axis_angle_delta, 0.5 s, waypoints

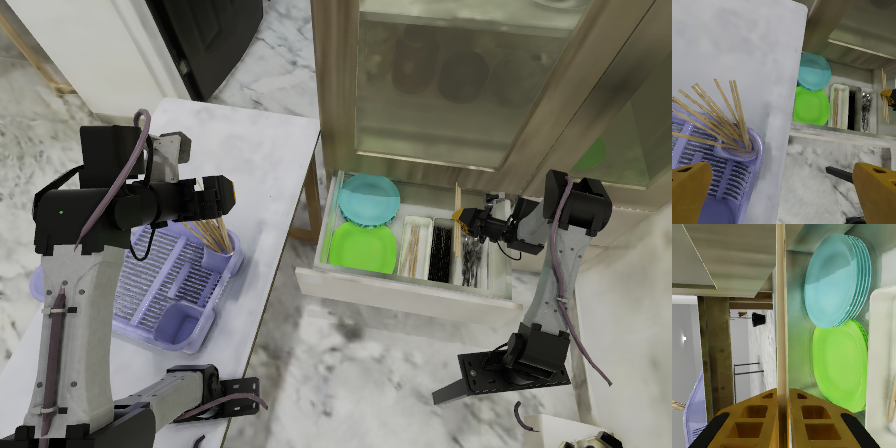R 428 -326 -125, 59 75 -30, -9 -31 -95, 3. L 286 249 309, 57 -27 -77, -15 -96 23, 88. Camera -87 43 860, 47 -2 -88, -9 -100 -2

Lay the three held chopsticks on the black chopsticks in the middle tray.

right position: -1.1 -0.1 -0.9; rotation: 0.69 0.72 -0.01 1.4; gripper: 0.0
left position: -1.7 3.4 0.2; rotation: 0.93 -0.23 0.29 8.5; gripper: 9.4
